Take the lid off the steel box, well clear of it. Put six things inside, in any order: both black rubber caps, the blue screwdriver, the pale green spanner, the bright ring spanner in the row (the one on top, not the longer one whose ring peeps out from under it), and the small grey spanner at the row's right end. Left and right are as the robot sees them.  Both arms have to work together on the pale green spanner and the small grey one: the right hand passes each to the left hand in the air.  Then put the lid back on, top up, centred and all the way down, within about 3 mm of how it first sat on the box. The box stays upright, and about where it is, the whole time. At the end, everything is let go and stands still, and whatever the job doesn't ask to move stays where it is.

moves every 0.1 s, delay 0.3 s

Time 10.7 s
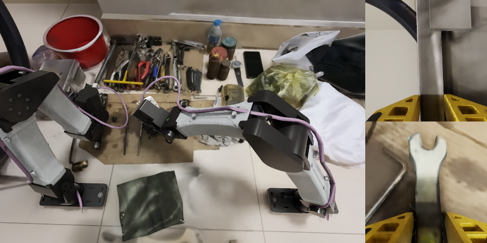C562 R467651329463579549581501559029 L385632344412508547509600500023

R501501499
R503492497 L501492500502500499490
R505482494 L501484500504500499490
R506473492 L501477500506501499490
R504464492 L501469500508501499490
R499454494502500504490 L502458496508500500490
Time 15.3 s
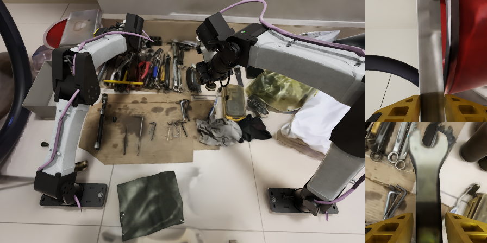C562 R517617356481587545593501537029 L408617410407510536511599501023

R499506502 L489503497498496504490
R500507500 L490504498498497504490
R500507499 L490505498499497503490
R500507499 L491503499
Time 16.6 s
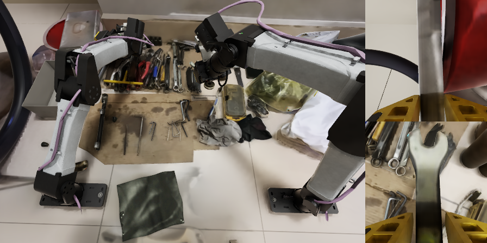C562 R516618358481586547593501537029 L407619409406506533507600504023

L500503500
L502503500
L502503500
L502503500
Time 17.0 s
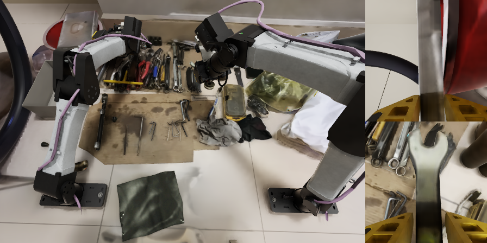C562 R516618358481586547593501537029 L405619409406507533508600502023

L502502500
L502502500
L502502500
L502502500
L502502500
L502502500
L502502500499500501540
L502502500499500501540
L502502500499500501538
L501498499500500501509
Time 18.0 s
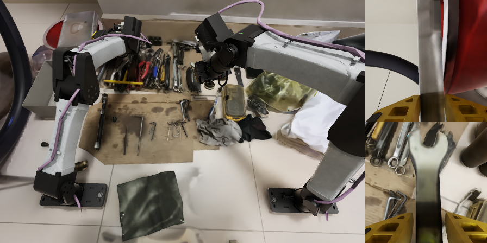C562 R516618358481587546593501537029 L405619409406507533508600502029

L501494499
L500492500
L500488501504499500500
L500488501505499500500
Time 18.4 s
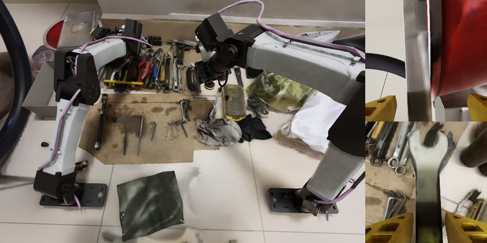C562 R516618358481586546593501537029 L405622409406508533508600498067

L500488500504499500500
L500488500504499500500
L500489500503499500500
L500489500503499500500
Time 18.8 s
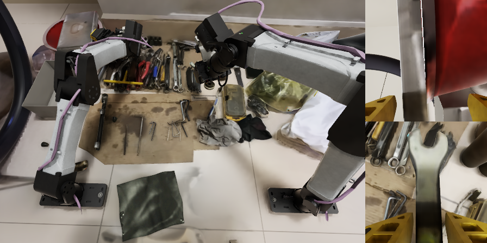C562 R516618358481586546593501537029 L405622409406508533508600498067

L503491498
L505496496
L510499494500501500500
L515502494499503500500
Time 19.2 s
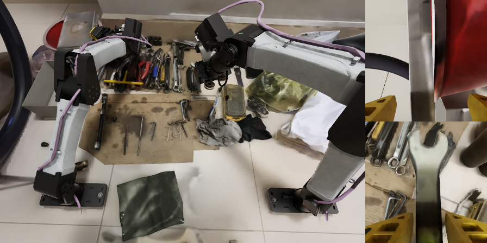C562 R516618358481586546593501537029 L405620409406507533508600501067

L523506491497505501500
L529505489497506501500
L533499490500509496500
L536491493504511490500
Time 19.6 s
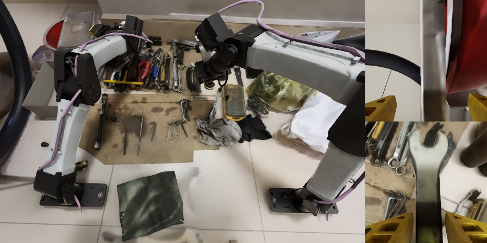C562 R516618358481586546593501537029 L407618409406507534508600503067

L530489498506512483500
L524492503506513477500
L520500504504512474500
L520507504502512472500
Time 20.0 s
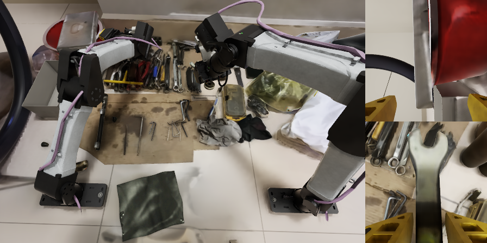C562 R516618358481586546593501537029 L419618406410510543513599502067

L522512502500511471500
L525512502500511470500
L528508500501509468500
L531505498501509467500
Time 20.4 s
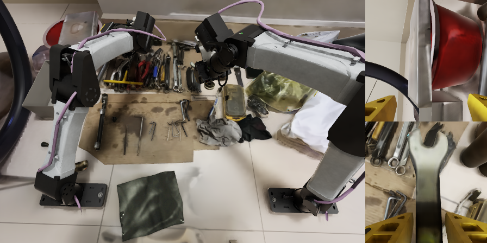C562 R516618358481586546593501537029 L423616407418525551533594506067

L534506495501507467500
L536508492499507467500
L537512490498505467500
L537515488497505467500
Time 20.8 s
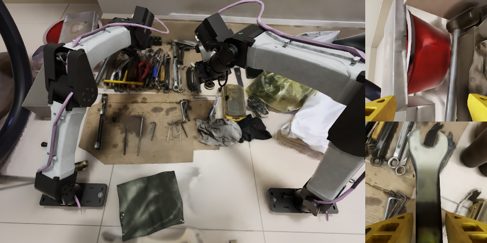C562 R516618358481586546593501537029 L430619407433547558560580504067

L538516486496503467500
L538517483495503467500
L539520479493502467500
L540523476491501468500
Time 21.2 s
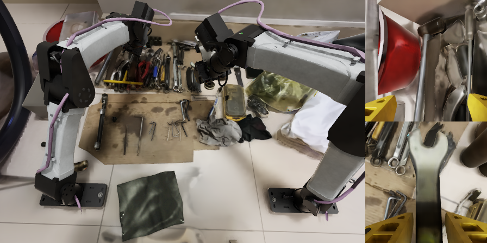C562 R516618358481586546593501537029 L437621406449562559578563502067

L539522476491500469500
L536520477491500472500
L531517478491500476500
L523511484493501483500
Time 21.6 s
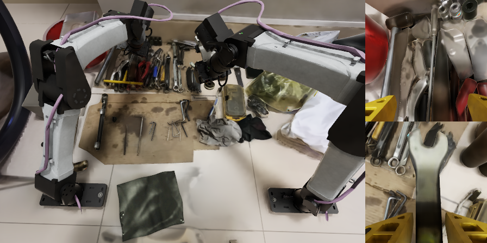C562 R516618358481586546593501537029 L447626401471577557594535501067

L521508485494501485500
L519507485494501487500
L518507485495501488500
L518506486495501489500
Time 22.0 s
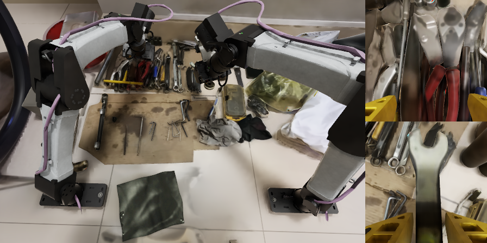C562 R516618358481586546593501537029 L453630398483584552598519502067

L517506487496502489500
L517504488496502489500
L516504488496502489500
L515502491497502491500
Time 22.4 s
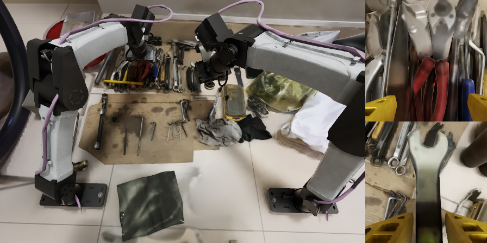C562 R516618358481586546593501537029 L455632395490586549599511502067

L512501492498502493500
L510500493498502495500
L509500493498502495500
L509499494498502496500
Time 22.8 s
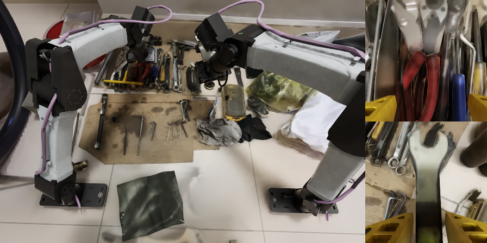C562 R516618358481586546593501537029 L457633394494588548600505503067

L508499494499502496500
L507499494499502497500
L504500496
L503500499
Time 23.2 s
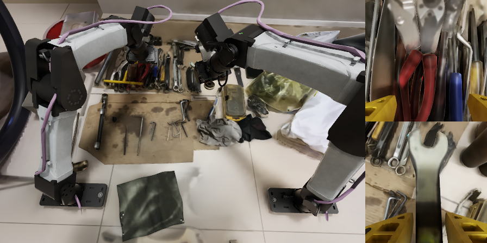C562 R516618358481586546593501537029 L458633393497588547600503502067

hold
L499502500
L499502500
hold
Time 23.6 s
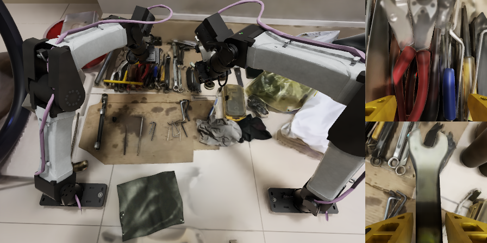C562 R516618358481586546593501537029 L460632392499588547600501501067

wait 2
L508508505500500501460
L515514509500501501460
L516515510500501501472
L514525509498500501493
L509533506497500502500
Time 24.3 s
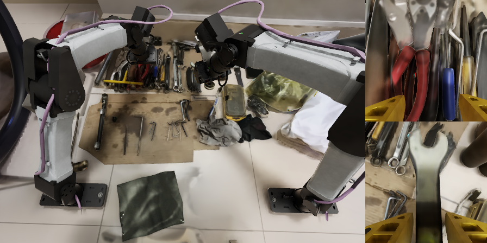C562 R516618358481586546593501537029 L461632393500588547600500501040

L506533506497499503500
L505528505497499502500
L504524505
L502522505
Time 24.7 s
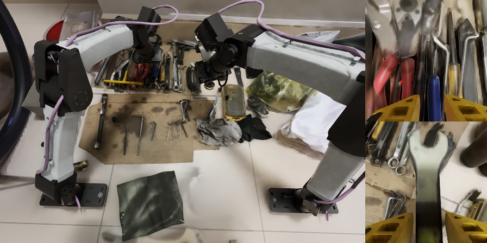C562 R516618358481586546593501537029 L465635395501588547600499499023

L501523504
L500526503
L499530502498500503500
L499532500497500503500
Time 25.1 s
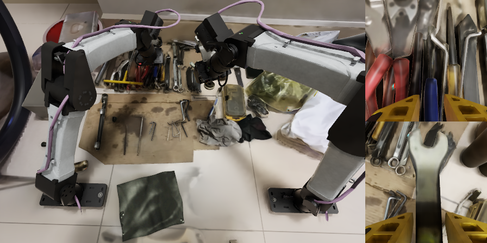C562 R516618358481586546593501537029 L466637395501588548600499500023

L498531499497500503500
L498528499497500503500
L498525499497500503500
L498522499497500503500
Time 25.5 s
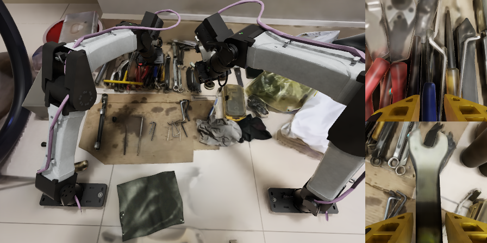C562 R516618358481586546593501537029 L467638396502587549600498500023

L498522499497500503500
L498520499497500503500
L498514499497500503500
L499505500
